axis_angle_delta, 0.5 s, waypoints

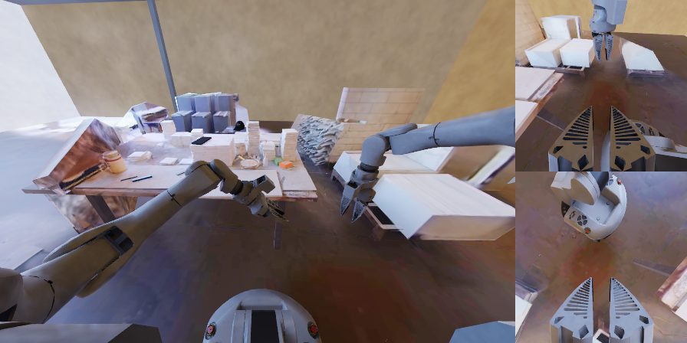R 388 -380 87, 0 0 -100, 82 57 0, 40. L 354 -82 116, 10 -72 -68, -99 -14 0, 38. Base. Camera -117 25 610, 86 0 -51, 0 -100 0

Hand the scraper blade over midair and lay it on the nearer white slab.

right position: 0.0 0.0 0.0; gripper: 4.0
left position: 0.0 0.0 0.0; rotation: -0.45 0.48 0.75 0.1; gripper: 3.9
base: 2.3 -1.0 2.4
